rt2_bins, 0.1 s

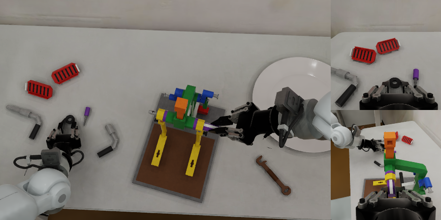R 469 -83 238, 14 69 -71, 98 -21 -1, 18. L 551 320 9, 86 12 -50, 14 -99 0, 27. Camera 113 -1 1092, 42 3 -91, 8 -100 0

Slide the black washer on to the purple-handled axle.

0 128 128 128 128 128 128 255 128 128 132 128 128 128 255
